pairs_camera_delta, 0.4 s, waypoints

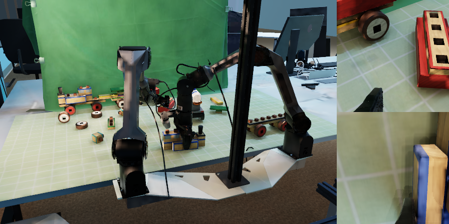R 58 110 1033, 0 93 36, -20 -36 91, 63. L -57 -51 1285, 20 8 98, 97 11 -20, 96. Camera 499, 0 -93 -36

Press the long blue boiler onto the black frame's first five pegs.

R: position x=+23 y=-39 z=-18 rotation rx=+0.1 ry=-0.1 rz=+0.1 grip=-11 | L: position x=+0 y=+0 z=+0 rotation rx=+0.0 ry=+0.0 rz=+0.0 grip=+1
